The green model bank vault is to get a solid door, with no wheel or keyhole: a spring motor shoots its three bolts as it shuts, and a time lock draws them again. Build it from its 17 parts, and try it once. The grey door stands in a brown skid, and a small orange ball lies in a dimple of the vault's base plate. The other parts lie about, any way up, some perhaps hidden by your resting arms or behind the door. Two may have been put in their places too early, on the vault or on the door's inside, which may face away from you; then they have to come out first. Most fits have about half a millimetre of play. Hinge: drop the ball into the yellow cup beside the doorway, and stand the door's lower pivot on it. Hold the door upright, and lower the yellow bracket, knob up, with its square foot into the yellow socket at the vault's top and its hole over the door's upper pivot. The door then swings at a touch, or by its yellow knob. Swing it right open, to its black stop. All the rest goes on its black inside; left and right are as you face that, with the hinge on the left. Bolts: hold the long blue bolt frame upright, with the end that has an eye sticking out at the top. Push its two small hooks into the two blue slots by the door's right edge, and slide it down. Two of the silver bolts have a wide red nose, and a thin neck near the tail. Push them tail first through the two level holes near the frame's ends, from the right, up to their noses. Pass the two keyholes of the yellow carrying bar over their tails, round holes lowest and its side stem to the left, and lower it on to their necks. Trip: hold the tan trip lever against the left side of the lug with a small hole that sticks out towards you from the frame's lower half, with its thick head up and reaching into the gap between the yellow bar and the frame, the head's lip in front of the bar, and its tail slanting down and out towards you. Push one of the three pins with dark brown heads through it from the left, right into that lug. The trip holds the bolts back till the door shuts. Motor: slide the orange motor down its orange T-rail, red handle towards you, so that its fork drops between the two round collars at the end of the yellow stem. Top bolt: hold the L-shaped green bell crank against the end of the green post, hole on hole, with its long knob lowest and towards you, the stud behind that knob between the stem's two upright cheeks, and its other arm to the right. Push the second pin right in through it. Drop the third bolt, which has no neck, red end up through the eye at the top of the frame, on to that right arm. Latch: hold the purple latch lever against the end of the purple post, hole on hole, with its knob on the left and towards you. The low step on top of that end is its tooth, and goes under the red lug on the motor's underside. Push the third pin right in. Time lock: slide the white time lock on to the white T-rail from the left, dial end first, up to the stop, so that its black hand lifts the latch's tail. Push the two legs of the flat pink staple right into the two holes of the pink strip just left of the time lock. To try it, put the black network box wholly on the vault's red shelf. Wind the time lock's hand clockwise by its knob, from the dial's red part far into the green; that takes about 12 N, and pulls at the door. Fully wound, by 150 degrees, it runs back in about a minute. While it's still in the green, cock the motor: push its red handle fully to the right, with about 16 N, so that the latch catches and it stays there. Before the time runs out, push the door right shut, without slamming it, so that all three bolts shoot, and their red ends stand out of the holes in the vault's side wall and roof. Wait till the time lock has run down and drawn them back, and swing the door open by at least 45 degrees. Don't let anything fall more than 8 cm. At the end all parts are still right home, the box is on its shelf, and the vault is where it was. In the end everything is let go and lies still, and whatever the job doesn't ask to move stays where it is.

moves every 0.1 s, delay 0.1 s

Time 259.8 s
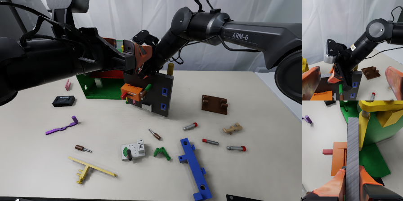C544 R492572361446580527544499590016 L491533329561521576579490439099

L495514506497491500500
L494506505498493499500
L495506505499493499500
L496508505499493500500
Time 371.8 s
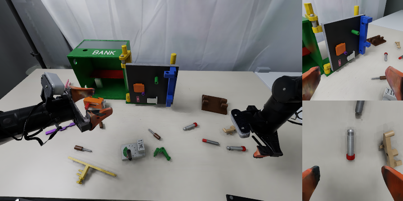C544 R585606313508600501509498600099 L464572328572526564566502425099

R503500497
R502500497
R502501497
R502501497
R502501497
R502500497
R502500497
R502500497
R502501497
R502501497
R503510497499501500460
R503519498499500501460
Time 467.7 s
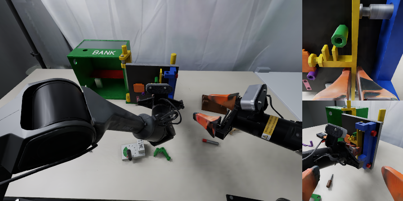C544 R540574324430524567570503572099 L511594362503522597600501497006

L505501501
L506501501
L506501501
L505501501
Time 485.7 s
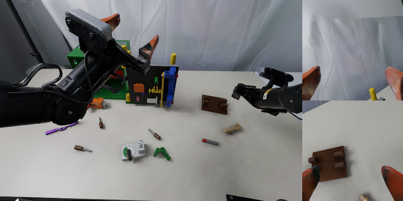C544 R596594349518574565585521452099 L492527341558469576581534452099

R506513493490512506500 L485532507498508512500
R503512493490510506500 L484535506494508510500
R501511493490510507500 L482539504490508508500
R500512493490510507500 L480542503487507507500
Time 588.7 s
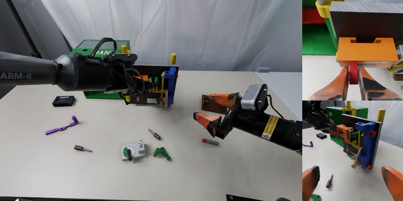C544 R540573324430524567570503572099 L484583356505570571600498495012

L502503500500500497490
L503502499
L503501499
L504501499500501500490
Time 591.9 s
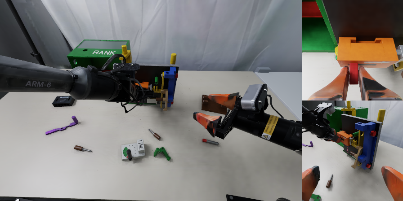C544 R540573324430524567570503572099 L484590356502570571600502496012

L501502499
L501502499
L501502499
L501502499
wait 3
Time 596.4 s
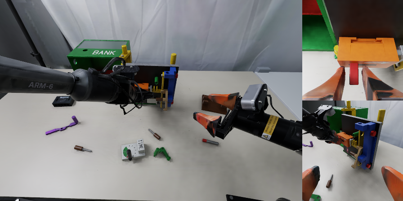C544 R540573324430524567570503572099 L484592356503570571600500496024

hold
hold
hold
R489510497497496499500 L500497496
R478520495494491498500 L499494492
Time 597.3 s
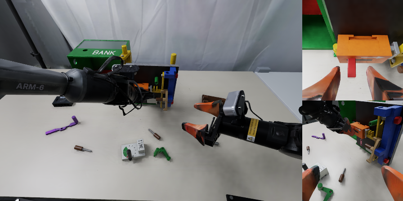C544 R529584320421532552558510581099 L484589351505571571600500493058

R482522490495493497500 L492487482498504502540
R486523486493494497500 L490495488497506503529
R486527481491493497500 L486501491496509503513
R483533476489491496500 L484504491496512503500
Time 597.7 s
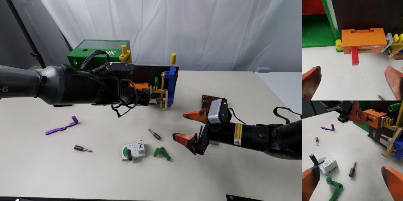C544 R523592316418538542550514585099 L481586346508573568599503486099

R488525481492494497500 L489502494497509501500
R491525479491495497500 L493500495498509501500
R491528475489495497500 L493500495498509501500
R491533471487494496500 L491500494497511501500
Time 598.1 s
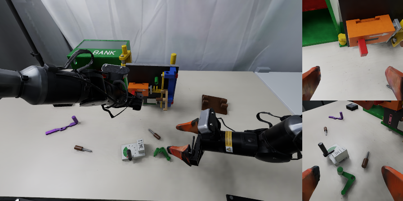C544 R519600310416545532545522587099 L477588344512576564597505475099

R494523478491495497500 L490501493497512501500
R498511487495498499500 L490501493497512501500
R500503493 L491501493497512501500
R500501495 L491501494497512501500
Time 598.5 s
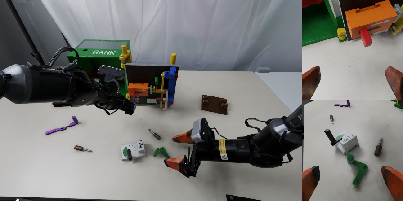C544 R517606306417549525542528586099 L473590342518580557593506463099

R500501496 L491500494497512501500
R500501496 L490500495498512501500
R500500496 L490500494498512501500
R500500496 L489501493497512501500
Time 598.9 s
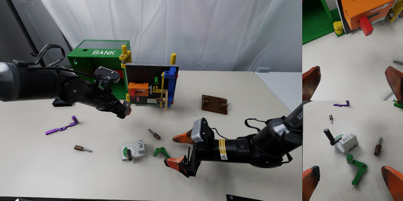C544 R517606306417549525542528586099 L470591340524583551587506450099

R500500496 L487503491496514502500
R500500495 L485505489495516502500
R500500495 L483506487494519503500
R500500495 L483506485493521503500
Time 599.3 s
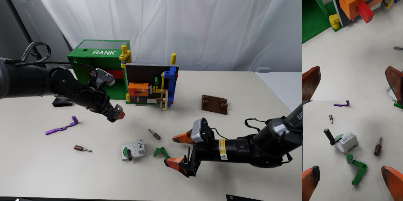C544 R517606306417549525542528586099 L465593338528586543579505438099

R500500496 L482507484492522503500
R500500496 L482507484492523503500
R500500495 L482508485492523503500
R500500495 L482508485492523503500
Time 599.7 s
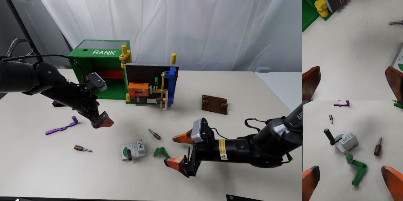C544 R517606306417549525542528586099 L457596332533591526559502419099

R500500495 L482507485492523503500
R500499496 L482507485492523503500
R500500496 L481507484492524503500
R500499497 L480508484492524503500
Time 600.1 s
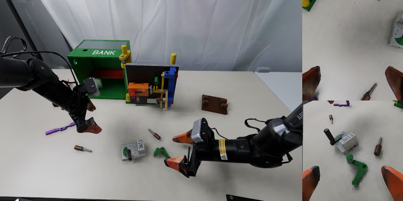C544 R517606306417549525542528586099 L451599329534593513541498409099

R500499497 L479508484491524503500
R500499497 L479508484491524503500
R500499497 L479507484491524504500
R500499497 L479507484492524504500
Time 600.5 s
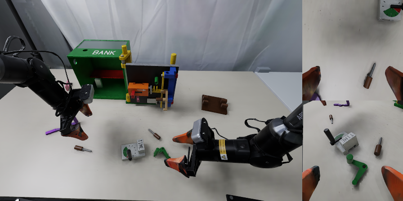C544 R517606306417549525542528586099 L443602324529595494514490401099

R500499497 L480506485492522503500
R500499497 L482505487492519502500
R499499498 L485504488493516501500
L491502491495511500500
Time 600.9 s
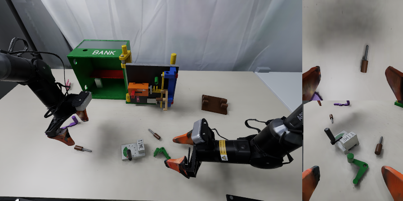C544 R518606305417549525542528586099 L438605321523596482495483402099

L493501493496509500500
L494501494496508500500
L493501493496508500500
L493501492496508500500
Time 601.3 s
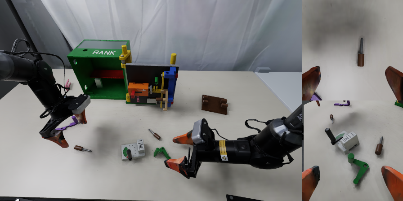C544 R517606305417549525542528586099 L434606319519595477485479403099

L493501492496508500500
L494501493496508500500
L496500495497506500500
L498499496497504499500
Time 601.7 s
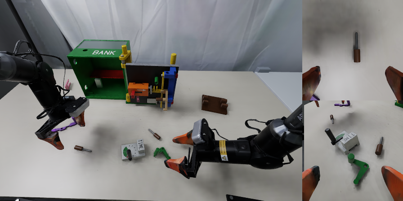C544 R517606305416549525542528586099 L432607317516595473478477405099

L500498497498502499500
L501498497
L501498497
L501498497
L501498497
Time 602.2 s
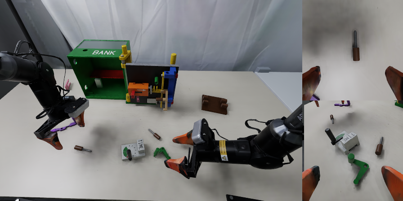C544 R517606305416549525542528586099 L432607317515595472477476406099

L501499497
L501499498
hold
hold
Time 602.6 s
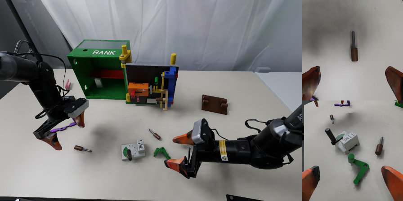C544 R517606305416549525542528586099 L432606317515595471476476406099

L503509496500499500460
L505517493500498501460
L504516494500498501460
L505517496501497501465
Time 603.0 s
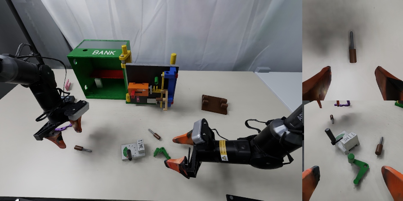C544 R517606305416549525542528586099 L432609315515594470476474406053

L505517497501496501478
L506518496501496501492
L505513498501497501500
L505511498502497501500
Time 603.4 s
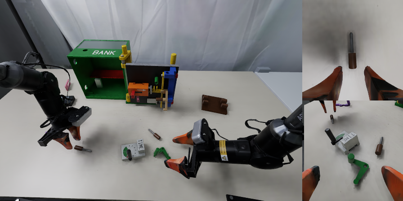C544 R517606305416549525542528586099 L433614313514595471478474406031

L504510498502497501500
L504511498501497501500
L504510498501497500500
L504511498501497500500
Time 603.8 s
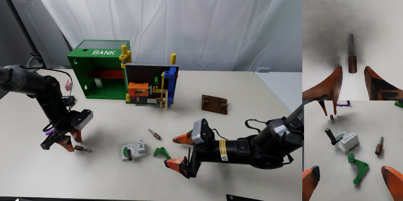C544 R517606305416549525542528586099 L433616313513595472479475405031

L504511497501497501500
L504508498501497501500
L503505499
L503503500
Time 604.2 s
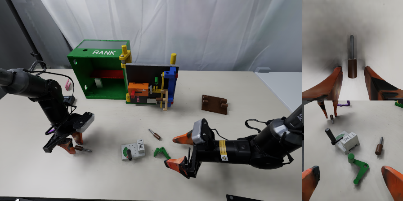C544 R517606305416549525542528586099 L434618312513595472481475405031

L503503500
L502503500
L502503500
L502503500
L502503500
L502503500
L502502500
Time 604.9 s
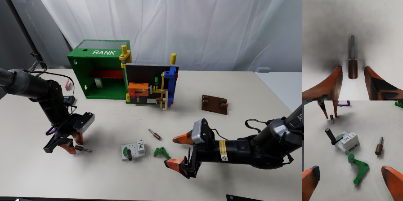C544 R517606305416549525542528586099 L434619312513595473481475405031

L502501500
L502501500
hold
hold
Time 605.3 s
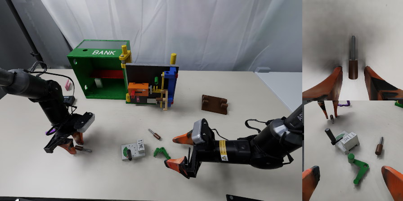C544 R517606305416549525542528586099 L434619312513595473482475405031

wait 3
L501501500500500499470
L501501499500500499470
L499500499500500500484
L498499500500501500488
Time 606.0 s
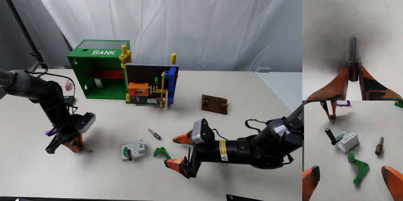C544 R517606305416549525542528586099 L435619312514595474483476404014

L498499500500501500488
L498499500500501500488
L498499500
L498499500
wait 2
R493505502501501499460
R485509503501503499460
R488508504500503499460
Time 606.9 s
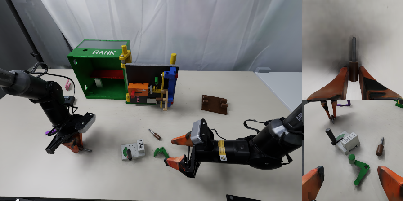C544 R515607305417549526542527586067 L435619312514595474482476405013

R488510505500504499463
R488511504500503499476
R487511503500503499491
R492507504
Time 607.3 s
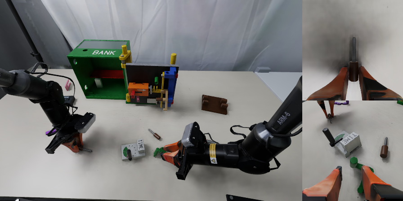C544 R511610305418550528546527585030 L435619312514595474482476405013

R492505505
R492505505500502500500
R491506505
R492506506501502499500
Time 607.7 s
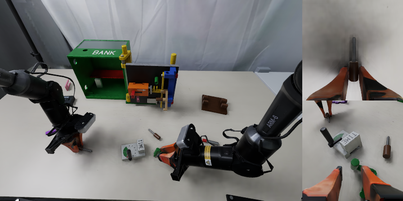C544 R509612305419551530548527584030 L435619312514595474482476405014

R492506506
R491506506
R493504505
R496502504
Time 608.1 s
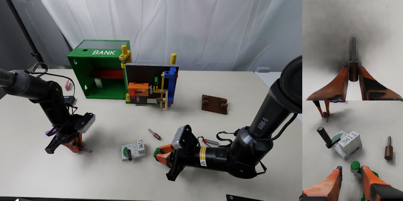C544 R507613306420551531549526583030 L435619312514595473482476405014

R498502503
R498502503
R498502503
R498501503
R498501503
R498501503
R498501503
R498501503
R498502503
R498501503
R499501503
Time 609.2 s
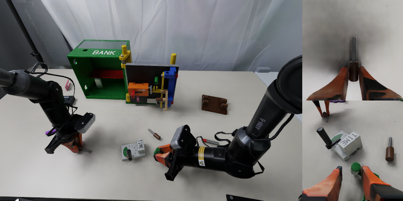C544 R507613306420551531549525583030 L435619312514595473482476405014

R499501502
R499501502
R499501502
R499501502
R499501502
R499501502
R499501502
R499502502
R499501502
R499501502500501500470
R499501502500501500470
R499501502500500500484
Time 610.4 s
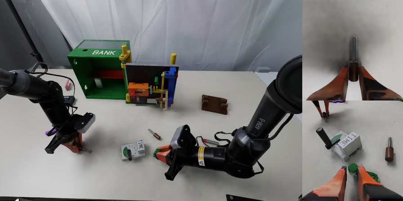C544 R507613306420551532549525583013 L435619312514595473482476405014

R499501501500500500487
R499501501500500500487
R499501501500500500487
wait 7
R500486501501500499490 L497485500501498502490
R500471502503499499490 L495471500502496503490
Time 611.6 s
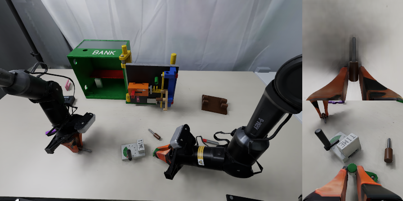C544 R507612307420551532550524583013 L435618312514596474482476404014

R499471506509497497490 L488475503506491507490
R497480509515495496490 L482487506509487511490
R497488512520494494490 L479498511512485512490
R497489515522493494490 L478502514514484512490
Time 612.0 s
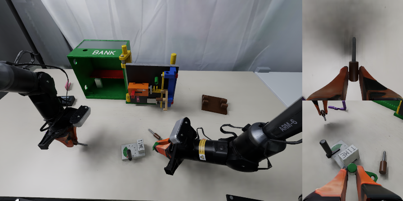C544 R506605309421550535546512588013 L431611314507598483495483402014

R497488518523494493490 L478502519517485511490
R497488518523495493490 L479501521518485510490
R498488518523495493490 L480499523519485509490
R498488518523496493490 L481497524520485507490
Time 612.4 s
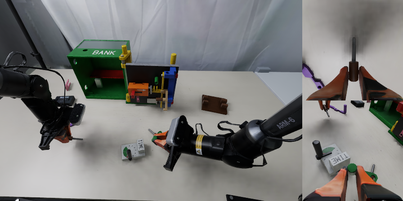C544 R505603314421547540540489591013 L425611318499600498510498401014

R498488517523496492490 L483494526521486505490
R498488517523496492490 L485493527522486504490
R498488517523496492490 L487490528523487502490
R498488517523496492490 L490488528523488501490
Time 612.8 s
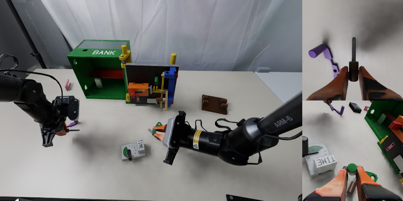C544 R504600320424543548532460586013 L419609326490597521527523407014

R497487517522496492490 L493486529524489499490
R498488516522497491490 L496484529524490497490
R498488516521497491490 L500482528524491494490
R499488516521497490490 L503480528524492492490
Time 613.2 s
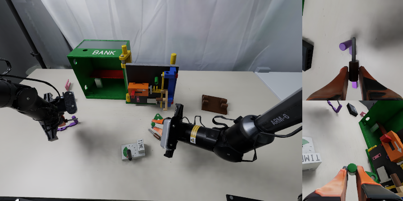C544 R504597326425539554521437574013 L417604334488590542538544419014

R499488516521498490490 L507478526524494490490
R499489515521498490490 L510477525524495489490
R500489515521499489490 L514475522523496487490
R500488515521498489490 L517474520522497485490
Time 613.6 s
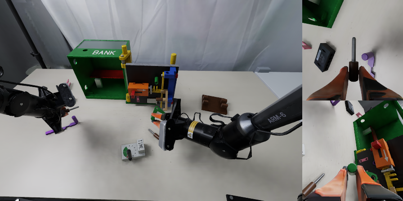C544 R503595330428535559511421560013 L419599341492580559546556431014

R500487516521499489490 L522474517521499482490
R500488515520499489490 L526473515519501480490
R500488515520499488490 L533474511517505478490
R500487515520500488490 L535474507516506477490
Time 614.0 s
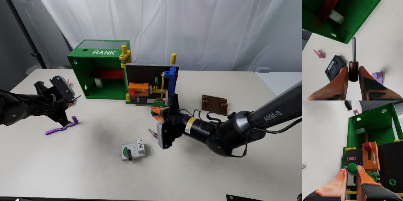C544 R504592335431531566496408538013 L425591346504565576559560446014

R500487514520500487490 L537475502513507476490
R501488514519500487490 L538476498511508476490
R502488514519500487490 L540477494509509475490
R502488515519501487490 L541479490507510475490
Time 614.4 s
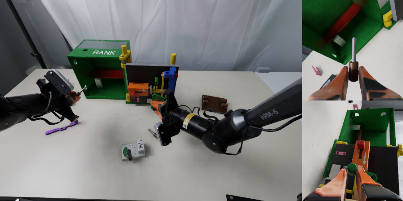C544 R504589340434527571480404518013 L435584346522552582569551449014

R503490519516501489490 L541480487505511475490
R504491523514501491490 L541480484503512475490
R503494521508501495490 L541482480501514476490
R504497520504501498490 L541483477499514476490
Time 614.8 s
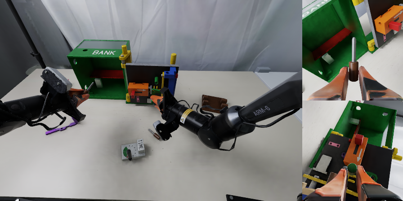C544 R504587346438523575468405503013 L447578342543541581574535443014

R502498512 L538485475497514478490
R501499506 L533487476496513480490
R501498502 L528489478496512483490
R501498502 L519492484498508488490
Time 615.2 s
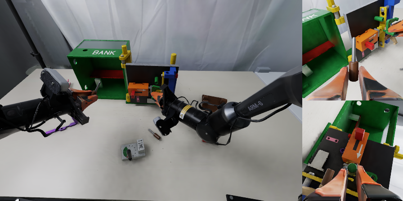C544 R504587349438522575467405501013 L456575337558534574573520434014

R502498502 L516493486498507490490
R502498502 L514493487498506492490
R502498502 L514494487497506492490
R501498501 L513494487497506492490
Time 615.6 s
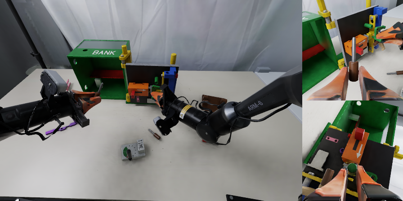C544 R504587349438522575467405501013 L459574333564532570570512430014

R501499501 L513495487497506492490
R501499501 L513495488498506492490
R501498501 L512495488498506492490
R501498501 L511495489498505493490
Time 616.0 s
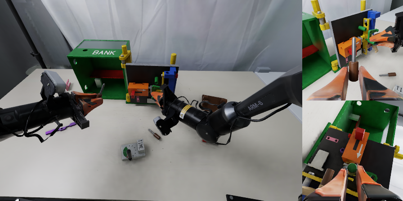C544 R504587349438522575467406501013 L462573331568530567568507427014

R501498501 L509496491498504494490
R501498501 L507497493499503496490
R501498501 L506497494500503496490
L506497495500503497490
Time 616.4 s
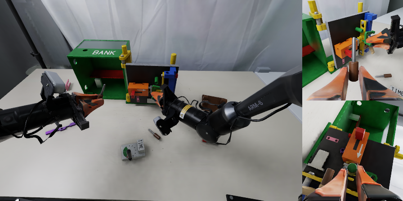C544 R505588349438523575467406502013 L463573330570529565567504426014

L506496495500503497490
L506497495500503497490
L505497496500503497490
L505496496500502497490
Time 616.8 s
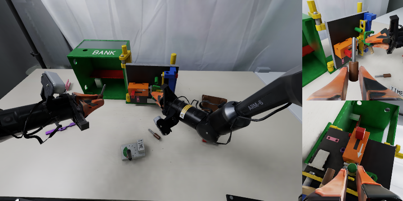C544 R505588349438523575468405502013 L463573329570529565567504426014

L505496496500503497490
L505497496500502497490
L505496496500502497490
L505496496500502497490
L505496497500502497490
L504497497500502497490
L504497497500502497490
L504497497500502497490
R502501502501499501490 L505497496500502497490
R503501503501497503490 L505497496500502497490
R504501504501496504490 L504497497500502497490
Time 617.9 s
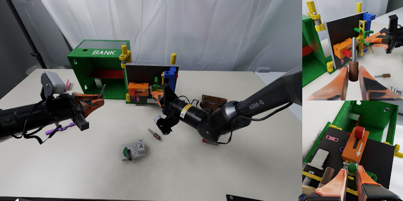C544 R505587349438522575468405501013 L463573329571529565566504425014

R503502504501495505490 L504498497500502497490
R501503502501496504490 L504498497500502497490
R500502501501498502490 L504498497
R499502500 L503499497
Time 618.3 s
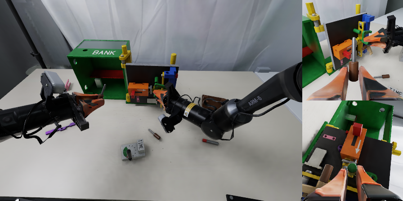C544 R506587351434518572472404499013 L464572329571528564566504425014

R499503500 L503499498
R499503500 L503499498
R499503500 L503500498
R499503500 L503500498
R499503500 L503499498
R500502500 L503499498
